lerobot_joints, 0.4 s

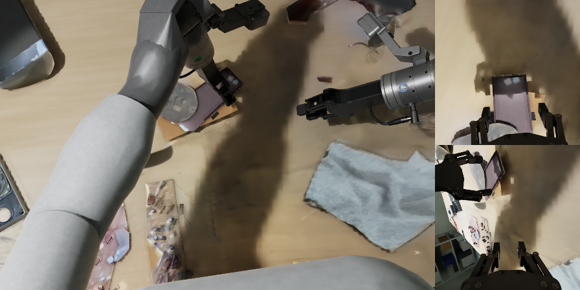R joints 41 56 -71 -76 113 54 14, 389 -170 100, 7 79 -61, -6 -61 -79, 26. L joints -49 -8 40 -38 35 60 -70, 480 -21 47, -4 -20 -98, -85 -51 14, 71. Camera 122 25 920, 27 -4 -96, -14 -99 0
{"right_j1.pos": 40.7, "right_j2.pos": 55.7, "right_j3.pos": -70.7, "right_j4.pos": -76.2, "right_j5.pos": 112.9, "right_j6.pos": 54.0, "right_j7.pos": 14.3, "right_grip.pos": 36, "left_j1.pos": -49.2, "left_j2.pos": -7.6, "left_j3.pos": 40.4, "left_j4.pos": -38.4, "left_j5.pos": 35.5, "left_j6.pos": 60.1, "left_j7.pos": -69.8, "left_grip.pos": 99}

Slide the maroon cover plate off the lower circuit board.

{"right_j1.pos": 40.7, "right_j2.pos": 55.7, "right_j3.pos": -70.7, "right_j4.pos": -76.2, "right_j5.pos": 112.9, "right_j6.pos": 54.0, "right_j7.pos": 14.2, "right_grip.pos": 36, "left_j1.pos": -49.9, "left_j2.pos": -8.3, "left_j3.pos": 42.3, "left_j4.pos": -34.7, "left_j5.pos": 31.3, "left_j6.pos": 58.5, "left_j7.pos": -65.3, "left_grip.pos": 100}
